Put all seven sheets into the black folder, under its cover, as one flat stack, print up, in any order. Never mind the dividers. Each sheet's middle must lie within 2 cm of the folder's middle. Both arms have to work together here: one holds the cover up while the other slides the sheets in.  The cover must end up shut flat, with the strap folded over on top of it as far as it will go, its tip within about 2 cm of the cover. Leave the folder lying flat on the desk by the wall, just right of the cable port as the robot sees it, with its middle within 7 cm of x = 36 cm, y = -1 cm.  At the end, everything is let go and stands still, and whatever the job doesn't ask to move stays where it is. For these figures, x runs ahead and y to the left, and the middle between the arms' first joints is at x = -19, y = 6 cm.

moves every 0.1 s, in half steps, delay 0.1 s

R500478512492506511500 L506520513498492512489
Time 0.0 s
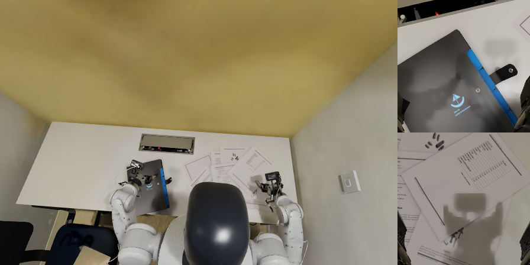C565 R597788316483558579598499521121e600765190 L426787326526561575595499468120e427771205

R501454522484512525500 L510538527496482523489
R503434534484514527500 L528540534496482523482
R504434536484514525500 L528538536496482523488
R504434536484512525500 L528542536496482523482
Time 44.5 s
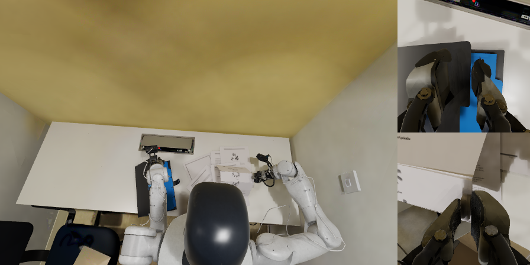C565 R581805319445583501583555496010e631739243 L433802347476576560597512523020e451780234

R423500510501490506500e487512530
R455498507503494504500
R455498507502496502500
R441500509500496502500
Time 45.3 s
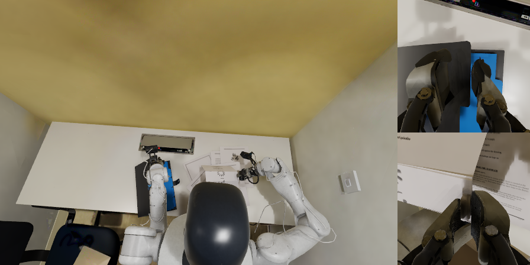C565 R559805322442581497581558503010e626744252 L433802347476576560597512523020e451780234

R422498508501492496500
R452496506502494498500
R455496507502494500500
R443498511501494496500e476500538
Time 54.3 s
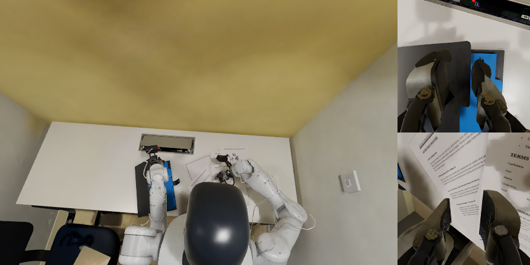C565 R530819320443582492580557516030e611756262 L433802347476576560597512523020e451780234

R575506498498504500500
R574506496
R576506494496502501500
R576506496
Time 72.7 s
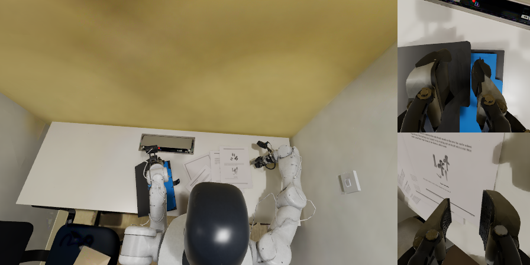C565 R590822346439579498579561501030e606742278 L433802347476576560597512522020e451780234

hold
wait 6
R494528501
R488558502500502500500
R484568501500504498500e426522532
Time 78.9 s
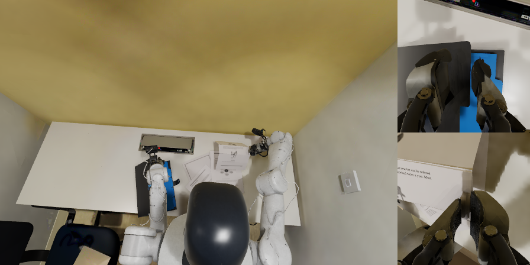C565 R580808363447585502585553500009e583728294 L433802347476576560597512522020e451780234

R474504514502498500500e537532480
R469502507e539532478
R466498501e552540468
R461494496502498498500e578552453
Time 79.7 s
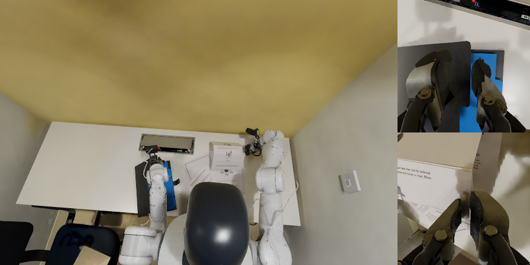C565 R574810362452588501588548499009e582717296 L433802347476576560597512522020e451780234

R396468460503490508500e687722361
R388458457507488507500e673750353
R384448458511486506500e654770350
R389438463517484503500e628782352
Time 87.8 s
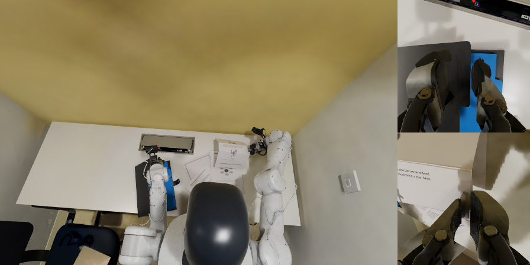C565 R581807363449586502586551498008e579726296 L433802347476576560597512522020e451780234

R497506492e498504500
R499504496
hold
hold
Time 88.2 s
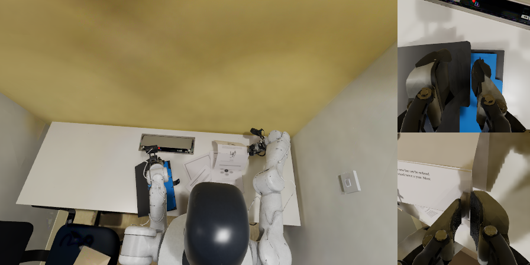C565 R580808362450586501586550499008e579727295 L433802347476576560597512522020e451780234

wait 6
R498502511
R493506521
R480504511501498508500
R465502497501496518500
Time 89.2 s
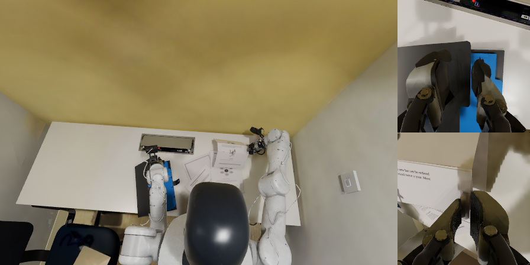C565 R579809364450586501586550498008e586731293 L433802347476576560597512522020e451780234

R450496482500496510500
R444492468498494498500
R436488464503496493500e617554421
R453494461505494493500e591534437
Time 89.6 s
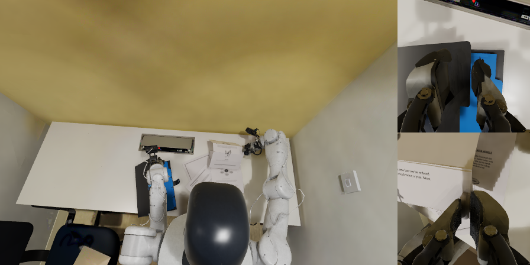C565 R570807362446584500584554498008e595737287 L433802347476576560597512522020e451780234

R445498450501490492500e560516456
R440496455501492492500
R437492459501492494500
R459496472502494498500
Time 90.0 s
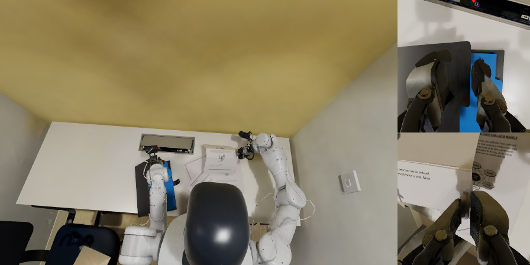C565 R558806353450587498587550502008e606741279 L433802347476576560597512522020e451780234

R459498474502494498500
R451498469499496496500e514488496
R435496462501492496500e510484500
R464496475501494494500
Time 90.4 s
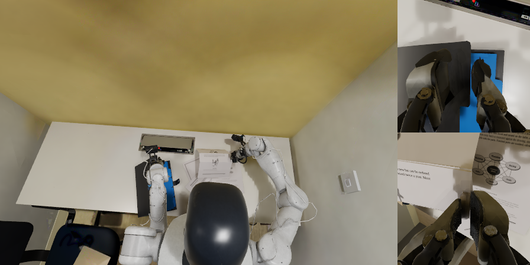C565 R550805348452588497587548504008e608741278 L433802347476576560597512522020e451780234

R460496476500494498500
R447498472500494498500
R431498462502492500500
R455500475502494500500
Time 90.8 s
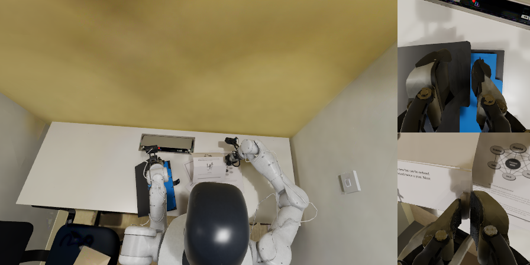C565 R541805343454589495588546508008e608740278 L433802347476576560597512522020e451780234

R457502474500494500500e495490509
R447502470500494498500e490488514
R435498462500490498500
R456498477500492500500
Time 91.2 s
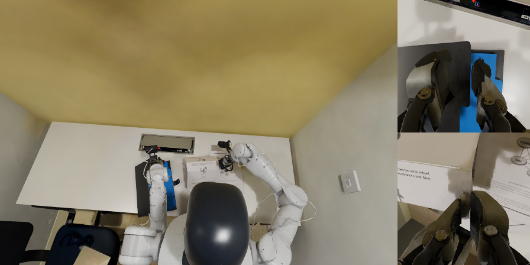C565 R529805336455589493588545512008e606740279 L433802347476576560597512522020e451780234

R456500477502494500500
R445500472502494498500
R429500461500490500500
R456500477500494500500
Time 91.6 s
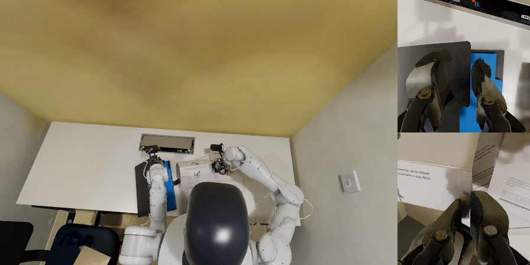C565 R520805331456590492588544515008e603741281 L433802347476576560597512522020e451780234

R456506481501496494500
R442510481502498489500
R423508474503494491500
R453504485501496494500
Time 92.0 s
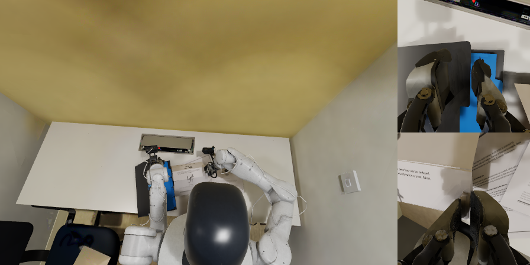C565 R510806327461592492590540517008e597742284 L433802347476576560597512522020e451780234

R456508491503498491500
R444514493504500485500
R424514482504498485500
R452508491503498491500
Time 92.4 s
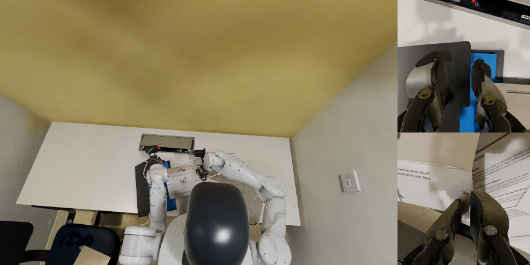C565 R499808324468595493593532518008e586742289 L433802347476576560597512522020e451780234

R456512493503498491500
R446518492504500487500
R426520483504498487500
R454512491503498493500
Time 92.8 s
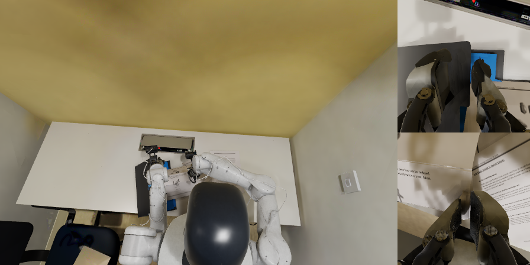C565 R486812321477597495595524519008e573742291 L433802347476576560597512522020e451780234

R461520494e458498503
R450532494e449506498
R437536486
R458524488
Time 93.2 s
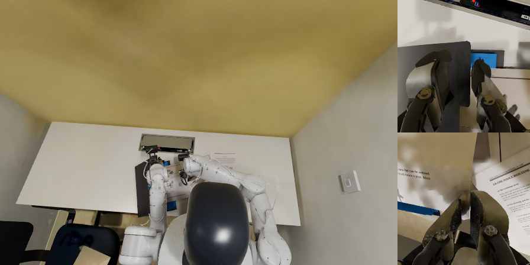C565 R476817320477597495595523520008e562743291 L433802347476576560597512522020e451780234

R460524488501500504500
R446528490501500508500
R434532482500500510500
R437534486502500512500
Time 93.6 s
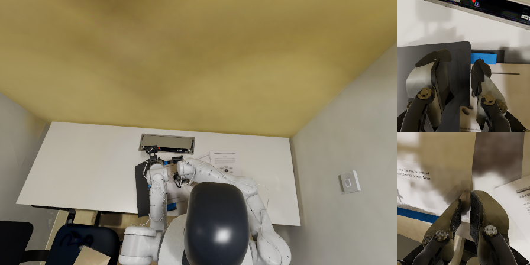C565 R468821318474596496594526520008e555747289 L433802347476576560597512522020e451780234

R445534486502500512500
R453528485502500510500
R468516491501500508500
R474514492503500506500
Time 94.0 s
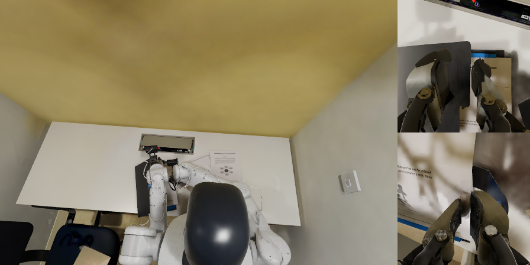C565 R458828316467594498592533520008e548751284 L433802347476576560597512522020e451780234

R477516496
R478516491503498504500
R483514495
R485512494502500502500
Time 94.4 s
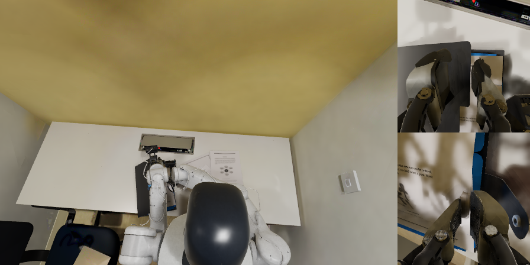C565 R454831315465594499591535521008e545753282 L433802347476576560597512522020e451780234

R485508496502500502500
R487508496503498504500
R489508498
R489508496
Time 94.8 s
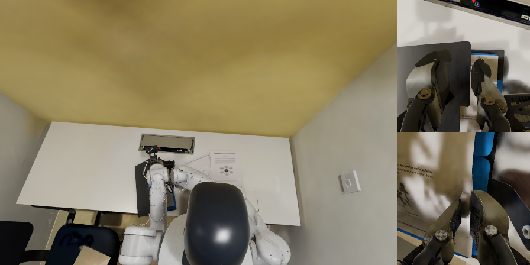C565 R452833315463593501591536522008e544754281 L433802347476576560597512522020e451780234

R489506496502500502500
R493502497
R495500497
hold
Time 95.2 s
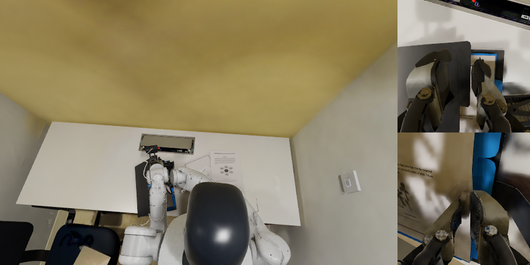C565 R451833314463593502591536522008e543754280 L433802347476576560597512522020e451780234

hold
R498498500500500500509
R498498500500500500509
R498500500500500500506
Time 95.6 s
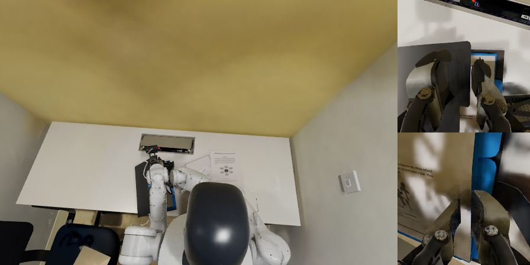C565 R451833314463593502591536522015e543754280 L433802347476576560597512522020e451780234

hold
hold
hold
R500500500500500500515
